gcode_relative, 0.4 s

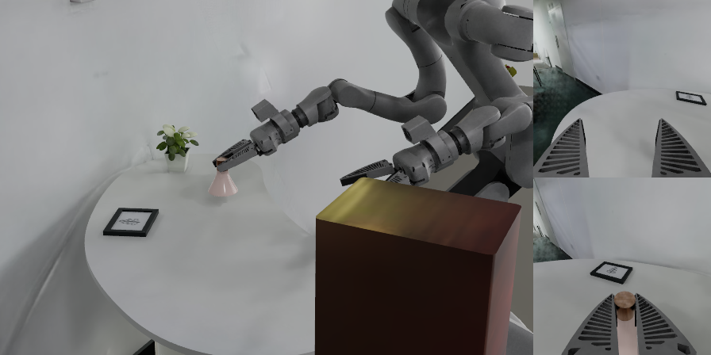R 528 -230 118, 90 5 -43, 6 -100 0, 32. L 341 263 205, 93 1 -36, 2 -100 1, 119. Camera 985 1685 832, -27 -89 -36, -96 29 0

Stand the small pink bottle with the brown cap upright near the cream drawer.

T1 G91 G1 X7.5 Y51.4 Z1.9 A0.2 B-0.1 C4.4 S21.3
